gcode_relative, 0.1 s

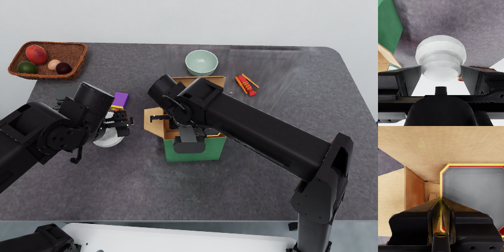R 345 16 169, 48 5 -88, 8 -100 -2, 3. L 285 218 216, 58 8 -81, -18 98 -3, 72. Camera -18 5 717, 53 -1 -85, 2 -100 3

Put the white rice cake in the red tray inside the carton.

T1 G91 G1 X0.6 Y0.5 Z-9.8 A-0.4 B1.6 C0.0 S0.0
T2 G91 G1 X0.0 Y0.0 Z0.0 A0.0 B0.0 C0.0 S31.2
